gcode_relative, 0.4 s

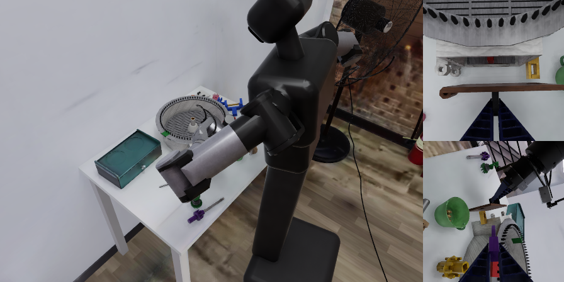R 175 -154 142, 32 89 -32, 42 18 89, 12. L 257 49 71, 33 -37 -87, -73 -68 1, 8. Camera -151 858 1044, 31 -65 -70, -90 -44 1

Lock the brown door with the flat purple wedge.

T1 G91 G1 X0.4 Y-0.2 Z0.3 A0.0 B0.0 C0.0 S0.0
T2 G91 G1 X5.9 Y-6.9 Z-1.0 A-3.8 B-5.3 C0.1 S0.0
